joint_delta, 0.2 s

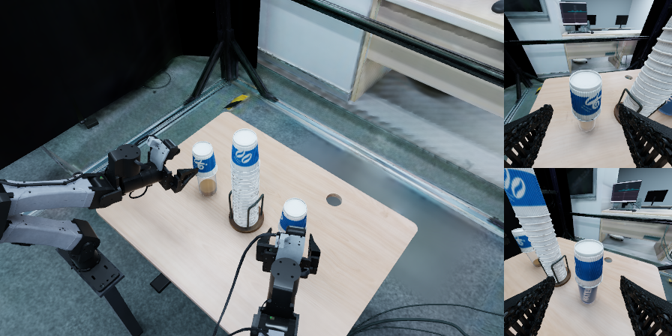R joints 30 65 27 28 -1 0, 328 -125 208, 85 49 -19, 50 -87 0, 93. L joints -10 56 22 20 -1 0, 338 247 188, 95 -17 -26, -18 -98 0, 93. Camera -97 -363 1026, 49 41 -77, 65 -76 1

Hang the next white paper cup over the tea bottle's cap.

R500500500500500500499 L497462494451493498501
